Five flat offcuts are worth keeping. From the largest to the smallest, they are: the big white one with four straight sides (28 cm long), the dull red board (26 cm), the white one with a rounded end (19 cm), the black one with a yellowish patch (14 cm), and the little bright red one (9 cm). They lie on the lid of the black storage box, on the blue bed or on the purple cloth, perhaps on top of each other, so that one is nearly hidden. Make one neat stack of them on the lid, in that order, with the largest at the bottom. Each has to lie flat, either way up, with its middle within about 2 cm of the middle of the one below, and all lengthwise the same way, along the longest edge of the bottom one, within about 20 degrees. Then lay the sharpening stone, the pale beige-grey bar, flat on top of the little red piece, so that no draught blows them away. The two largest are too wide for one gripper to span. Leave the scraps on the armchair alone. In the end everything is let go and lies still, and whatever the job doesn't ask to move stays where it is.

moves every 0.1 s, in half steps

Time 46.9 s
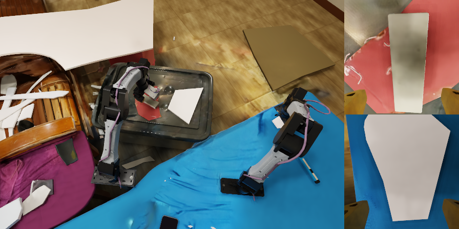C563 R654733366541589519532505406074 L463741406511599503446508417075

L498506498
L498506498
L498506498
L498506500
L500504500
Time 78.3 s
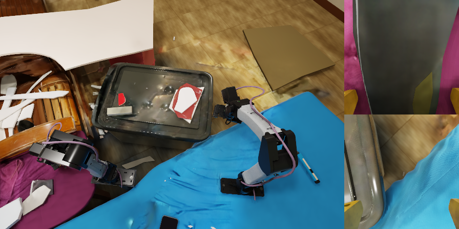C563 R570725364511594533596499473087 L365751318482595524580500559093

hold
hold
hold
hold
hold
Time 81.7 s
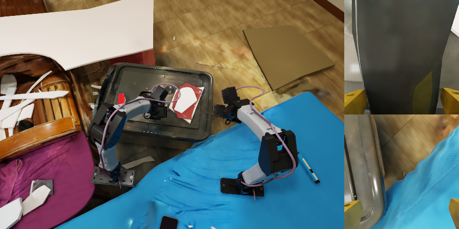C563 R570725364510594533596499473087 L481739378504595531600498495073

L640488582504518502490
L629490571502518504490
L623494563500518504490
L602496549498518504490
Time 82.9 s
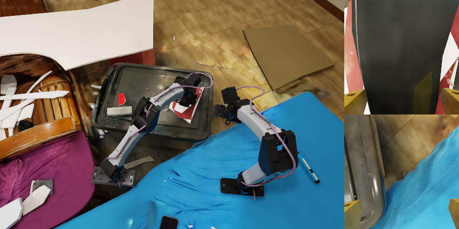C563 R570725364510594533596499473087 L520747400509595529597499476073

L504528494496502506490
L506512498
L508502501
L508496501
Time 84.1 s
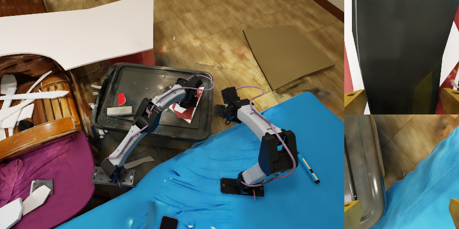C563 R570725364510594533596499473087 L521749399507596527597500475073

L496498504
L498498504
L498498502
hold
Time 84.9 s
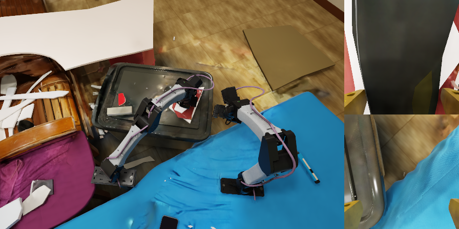C563 R570725364510594533596499473087 L521749399507596528597501475082

L498500500500500500516
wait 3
L500480500502500498500
L500460500504500496500
L488432501506500494500
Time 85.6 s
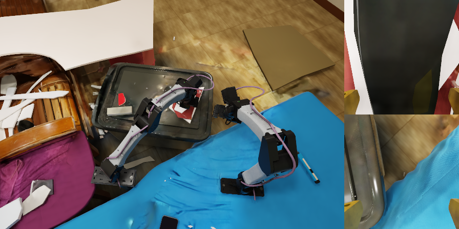C563 R570725364510594533596499473087 L520749399506596528597501475090

L478406504508498493500
L435400511509492491500
L393406522513484489500
L350434527513478491500
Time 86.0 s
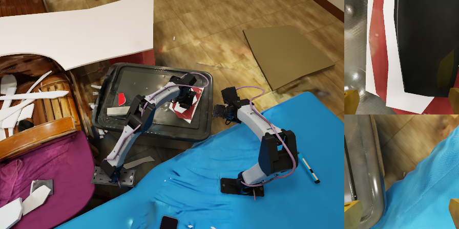C563 R570725364510594533596499473087 L508742397504596527598502479090

L342452539517476489500
L349464543521478488500
L357468542523482488500
L359466542523482490500
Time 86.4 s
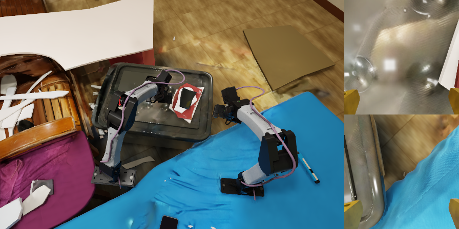C563 R570725364510594533596499473087 L479742400500595530600502494090

L359462544525484490500
L355462543525484490500
L352464539524484492500
L354466539522484492500
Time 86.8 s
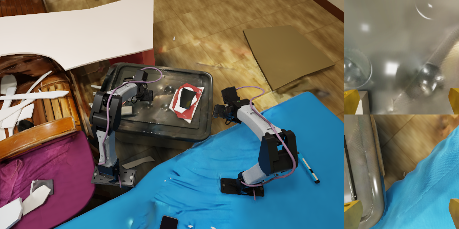C563 R570725364510594533596499473087 L451742403495594535600502507090

L354468539522486492500
L362476534522488494500
L366482532520488495500
L414496528520492495500
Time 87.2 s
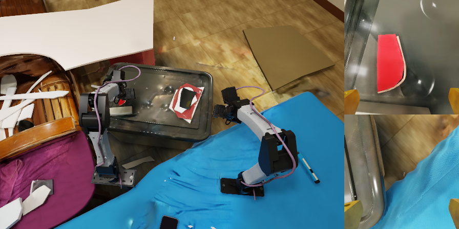C563 R570725364510594533596499473087 L425743406490592538598502520090

L456510527518496495500
L493510521514502495500
L511504517512506495500
L511500513508504495500
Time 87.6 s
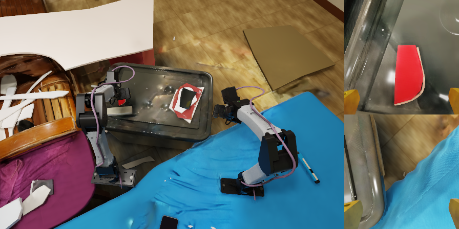C563 R570725364510594533596499473087 L420745408489590543597501522090

L511500509506504496500
L511500509504504496500
L511500507504504496500
L510500505504502496500
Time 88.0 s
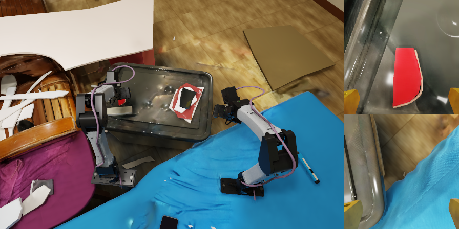C563 R570725364510594533596499473087 L421744409490589544598500521090

L508502503
L506502500
L504502500
hold
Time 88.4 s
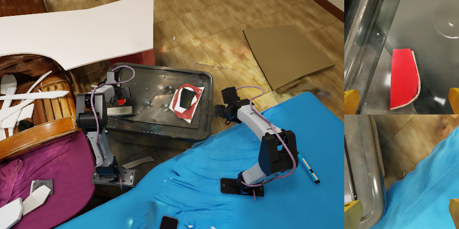C563 R570725364510594533596499473087 L421744409492589545598499521090

hold
hold
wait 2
L500520502494500500478
L500540502490500501478
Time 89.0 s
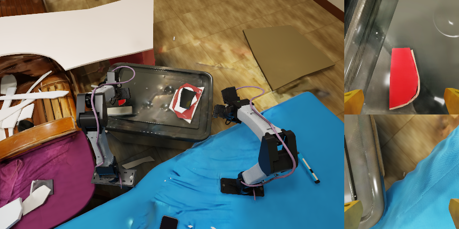C563 R570725364510594533596499473087 L422746409492590544598499521075

L500552504488498501488
L501544508490498501500
L499526514496498500500
L497514516498498500500
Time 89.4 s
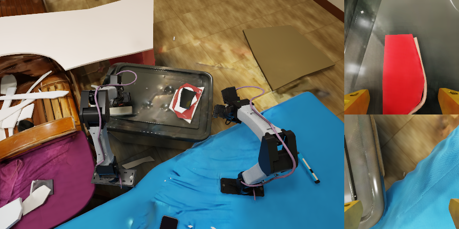C563 R570725364510594533596499473087 L422756407492593536598500520069

L497508516
L497504516500498500500
L499498514
L499498510
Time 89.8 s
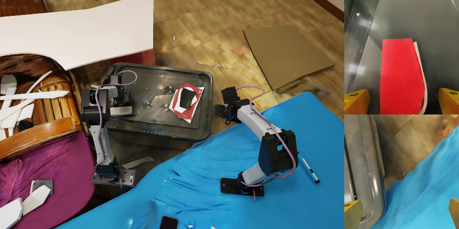C563 R570725364510594533596499473087 L422757408492593536598500520069

L498498506
L498498506
L496498506
L496498506
L498498504
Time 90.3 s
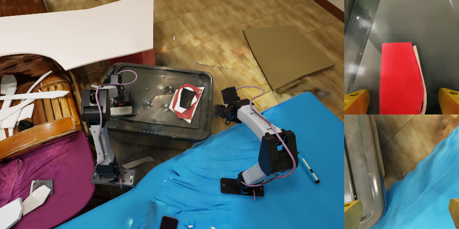C563 R570725364510594533596499473087 L422757409492593537598500521069

hold
hold
hold
hold
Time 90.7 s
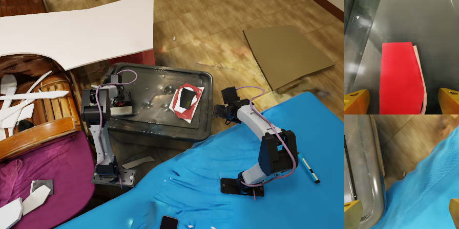C563 R570725364510594533596499473087 L422757409492593536598500521069

hold
hold
L498498500500500500460
L498498500502500500460
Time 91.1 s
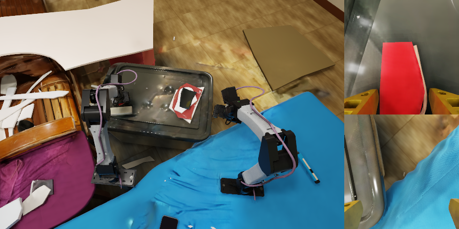C563 R570725364510594533596499473087 L422757409492593536598500521050

L498500500500500500460
L498500500502500500460
L498500500502500500460
L498500500502500500460
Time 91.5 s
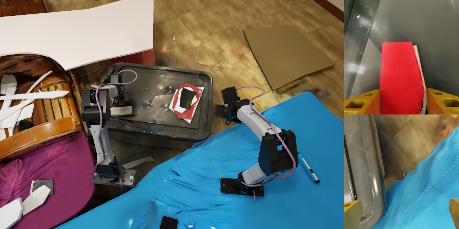C563 R570725364510594533596499473087 L422757409492593536598500521043

L498480500506500500490
L498460500510500499490
L502426500510502499490
L504394502512502499490
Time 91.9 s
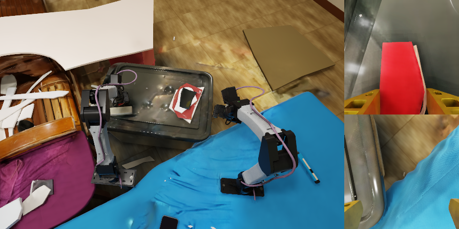C563 R570725364510594533596499473087 L422755408492593537598500521043

L550378504512510499490
L596382503510516499490
L646416499506524500490
L672448492500528500490
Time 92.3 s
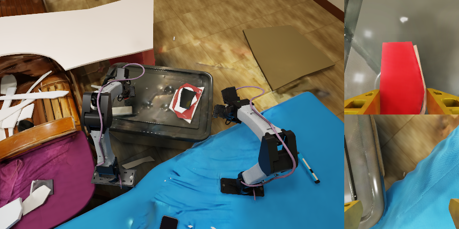C563 R570725364510594533596499473087 L438741410497591542599499510043

L669470486498526500490
L660476488498522500490
L656486493498520500490
L656498491496520502490
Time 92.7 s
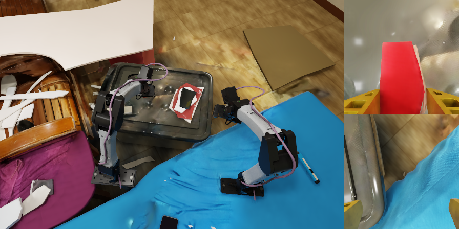C563 R570725364510594533596499473087 L468737409505590543600498494043

L653504487496520502490
L649502485496520502490
L637500488496518502490
L628498491496518502490
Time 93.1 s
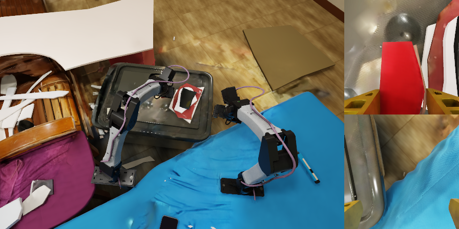C563 R570725364510594533596499473087 L495737408511590541598497479043

L612500490496516504490
L603502489494514506490
L589510488494514506490
L581514486494512506490
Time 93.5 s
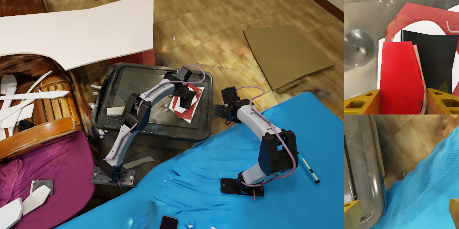C563 R570725364510594533596499473087 L514736408516590540595497470043

L559532484493510509490
L545542487493506509490
L519550489491502509490
L503552490491500511490
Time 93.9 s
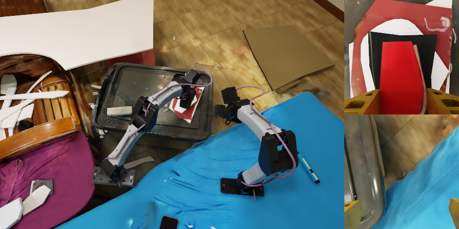C563 R570725364510594533596499473087 L522742407515592537594498466043

L493540492493498509490
L496528496496498506490
L498514498
L498506500
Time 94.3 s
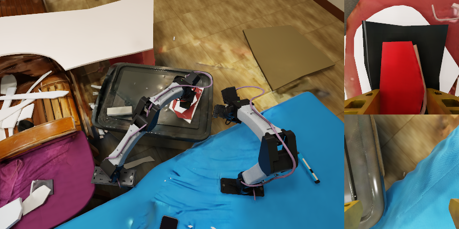C563 R570725364510594533596499473087 L522747406513593535594499466043

L500504500
L500504500
L500504500
L500504500
L500504498
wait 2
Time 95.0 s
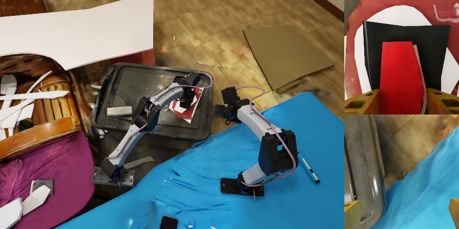C563 R570725364510594533596499473087 L521747406512593535594500467043

hold
hold
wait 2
L500500500500500500530
L500500500500500500530
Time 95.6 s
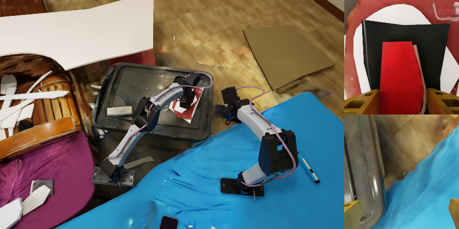C563 R570725364510594533596499473087 L522747406512593535594500467058

L500500500500500500527
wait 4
L500480500502500498500
L500460502504500496500
L492436501506502496500
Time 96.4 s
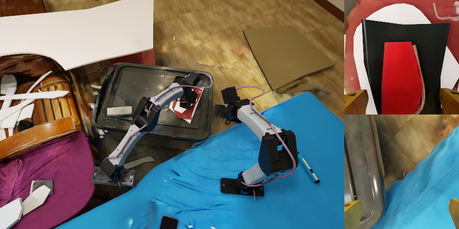C563 R570725364510594533596499473087 L521747406512593535594500467071

L484408499506504494500
L451404493508516493500
L423404490510526493500
L389424488510538493500
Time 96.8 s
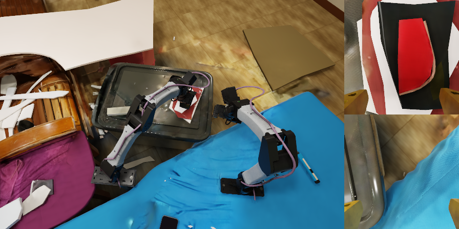C563 R570725364510594533596499473087 L513741401511594532592502461071

L376438501513546491500
L368454500515556491500
L369462495517564489500
L373462491519570489500
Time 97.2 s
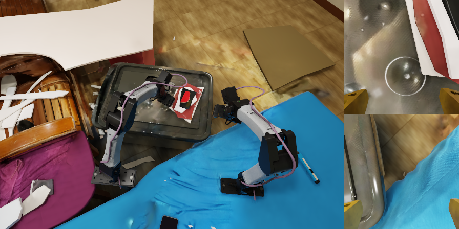C563 R570725364510594533596499473087 L486740398516595528583502444071

L375458491521572486500
L375460489521574486500
L374462483521574488500
L372468477521576488500
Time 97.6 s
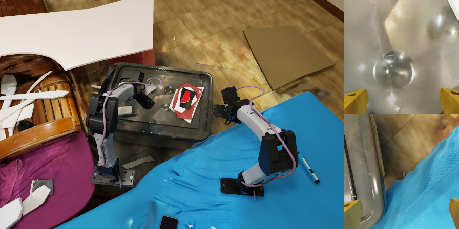C563 R570725364510594533596499473087 L461739396526593525565502424071

L371472469519576489500
L371474463517578489500
L371476457515578491500
L382484454515576489500
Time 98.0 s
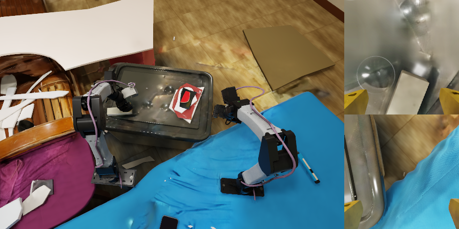C563 R570725364510594533596499473087 L435739392533592521542505409071

L391490458513574489500
L436514469511564487500
L476536470507556487500
L510526473503540486500
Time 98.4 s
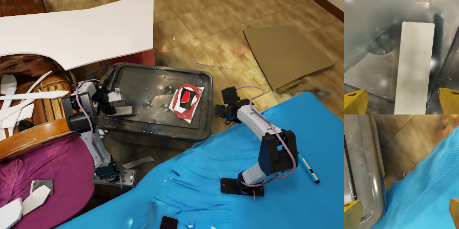C563 R570725364510594533596499473087 L419743389538591515518509402071

L523506484505526486500
L519490491505514486500
L518486493505508488500
L516486493503506488500
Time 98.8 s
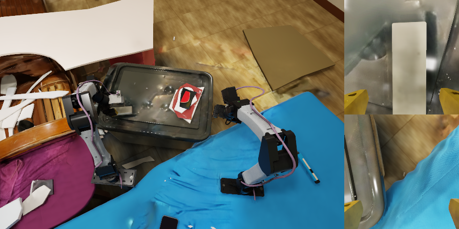C563 R570725364510594533596499473087 L420744389540591513510510401071

L516486493501504488500
L516488493501504488500
L512490493499502492500
L506492496
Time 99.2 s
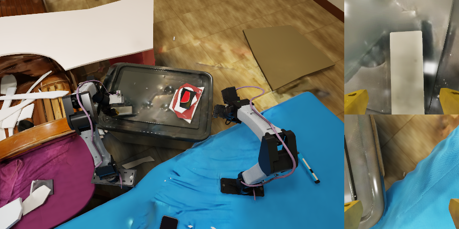C563 R570725364510594533596499473087 L422743388544589512509510401071

L502494498
L500496500
hold
L498496502
L498496502
L498496502
L498496502
L498496502
L498496502
L496496502
L498498502
L498498502
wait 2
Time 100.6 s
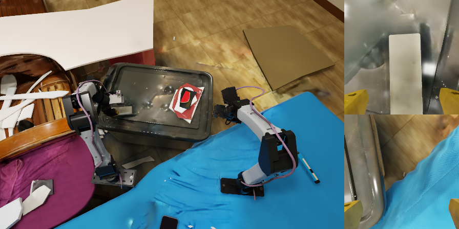C563 R570725364510594533596499473087 L423743388545588512509509401071

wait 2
L498520502496500500500
L498540502492500499500
L498554502488500497500
L498570500484500495500
L502574496482500495500
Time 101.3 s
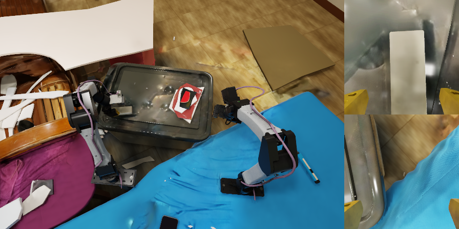C563 R570725364510594533596499473087 L423746389546588510509507401071

L502566494484500495500
L502552496488500497500
L500544496490500497500
L502536494490500499500
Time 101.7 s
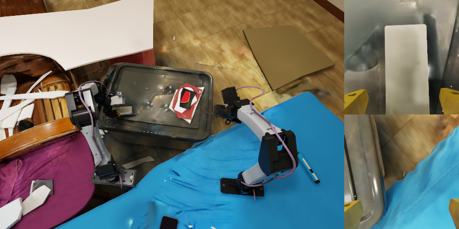C563 R570725364510594533596499473087 L423751389547588506509502400071

L502532494492500499500
L501530492492500499500
L501530492492500499500
L501530492492500499500
L501530492492500499500
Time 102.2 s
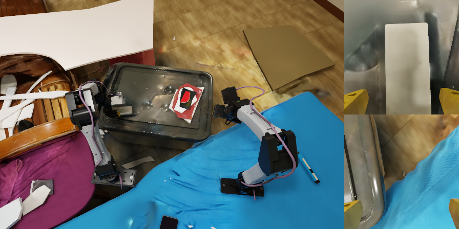C563 R570725364510594533596499473087 L423752389547588505509501400071

L501526492494500498500
L500516494
L500506498
hold
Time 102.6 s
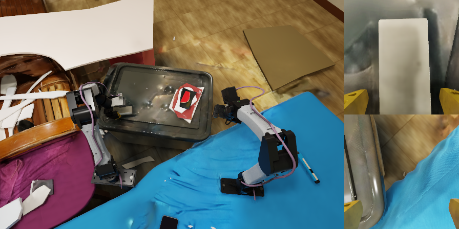C563 R570725364510594533596499473087 L423755388547588504509499400071

hold
hold
L502502496
L502502496
L502502496
L500502496
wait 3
L502500498498500500460
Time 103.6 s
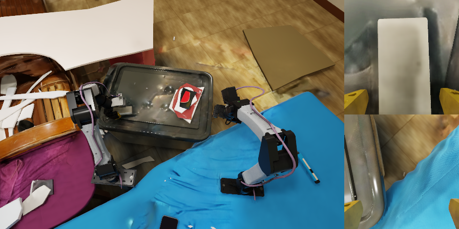C563 R570725364510594533596499473087 L423755388547588504509499400062

L500500498498500500460
L500500500498500500460
L498500502500500500460
L500500502500500500460
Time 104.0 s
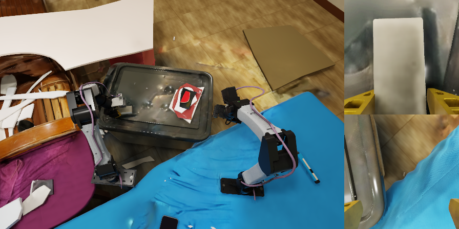C563 R570725364510594533596499473087 L423755388547588503509499400046

L500500502500500500460
L500480502504500502490
L500460502510500503490
L500426502512500503490
L502392504514500503490
L549370518514484501490
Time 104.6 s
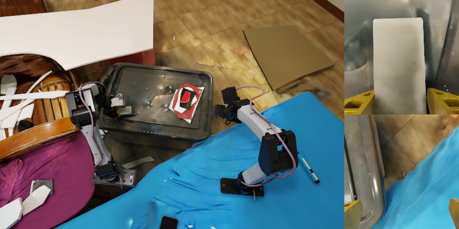C563 R570725364510594533596499473087 L422751386545589503509499400046

L599360533514466499490
L650386543512452495490
L680418547507442491490
L678446553507432489490
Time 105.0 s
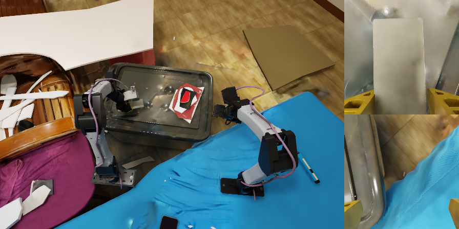C563 R570725364510594533596499473087 L445740389542590509524499403046

L669456564509424491490
L664448576515420491490
L667434588521418490490
L667432592523420488490
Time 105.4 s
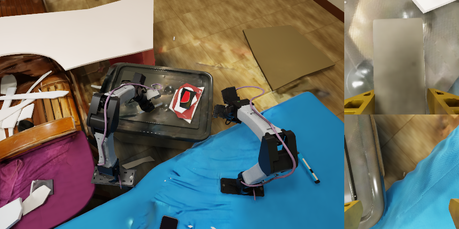C563 R570725364510594533596499473087 L472742391534593517552496415046

L670432598525420486490
L659440597523424484490
L649444588523426484490
L634442581521432484490
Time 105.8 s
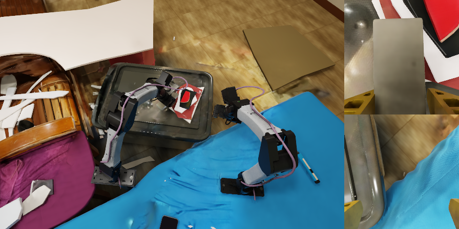C563 R570725364510594533596499473087 L498741399526592529575499434046

L624440573521436486490
L607442564521444486490
L594446557519450487490
L574462549517460489490
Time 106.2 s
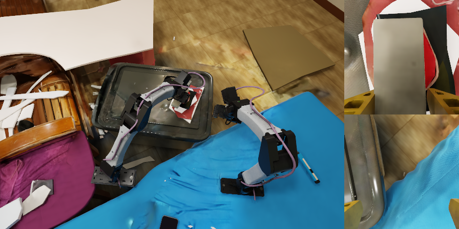C563 R570725364510594533596499473087 L515742404520591535588500452046

L559474546517468491490
L537484537516476493490
L525486534514484495490
L516488529512490495490
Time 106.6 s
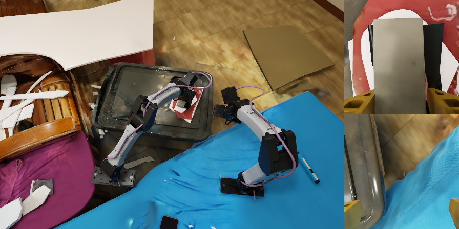C563 R570725364510594533596499473087 L520744406517591538592500460046

L512492525512494497490
L510492521510494497490
L509490519510496497490
L507490520510496497490
